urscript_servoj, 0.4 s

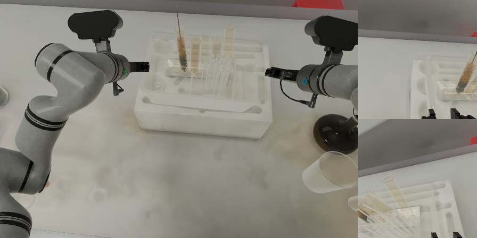R joints 61 66 -114 -77 -110 -65 224, 563 -179 324, 61 21 -76, 1 -97 -26, 29. L joints -61 -91 84 82 146 93 -217, 558 187 322, 63 -6 -77, 0 -100 8, 29. Camera 149 17 860, 44 7 -90, 11 -99 -2
servoj([1.0674, 1.1567, -1.9862, -1.3471, -1.9179, -1.1420, 3.9164]) # right
rq_move(142) # right
servoj([-1.0618, -1.5914, 1.4616, 1.4335, 2.5520, 1.6288, -3.7958]) # left
rq_move(141) # left

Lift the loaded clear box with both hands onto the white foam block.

halt
